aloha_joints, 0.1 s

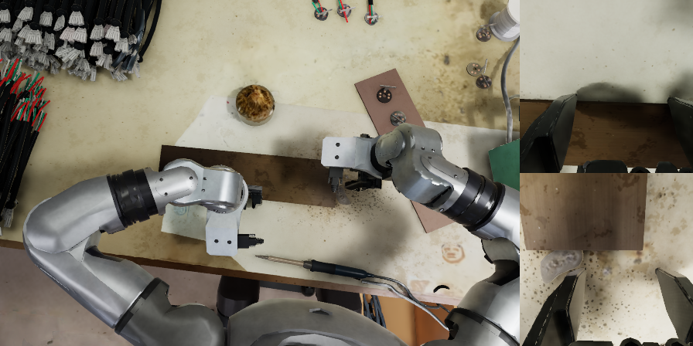R joints -81 -49 66 -11 25 63 61, 274 -67 12, -1 22 -97, 100 3 -1, 53. L joints -89 79 -88 -31 10 -27 -71, 193 130 13, 4 0 -100, -3 100 0, 68. Camera 132 68 610, 19 4 -98, 14 -99 -1
[-1.549, 1.380, -1.529, -0.542, 0.168, -0.463, -1.231, 0.83, -1.405, -0.852, 1.147, -0.192, 0.445, 1.100, 1.063, 0.65]

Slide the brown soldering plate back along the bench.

[-1.559, 1.354, -1.527, -0.463, 0.169, -0.492, -1.232, 0.83, -1.392, -0.842, 1.146, -0.202, 0.442, 1.114, 1.041, 0.64]
